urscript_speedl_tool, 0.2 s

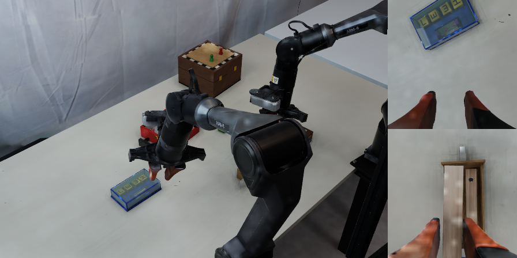R 197 743 896, -14 94 -32, -69 14 71, 17. L -77 713 722, -28 95 14, 93 23 27, 25. Camera 870, 0 63 78, 100 0 0

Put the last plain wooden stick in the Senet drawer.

speedl(in_tool([-0.041, 0.002, 0.122, 0.09, -0.03, -0.03]), a=5) # right
rq_move(250) # right
speedl(in_tool([0.000, 0.000, 0.000, 0.00, 0.00, 0.00]), a=5) # left
rq_move(193) # left
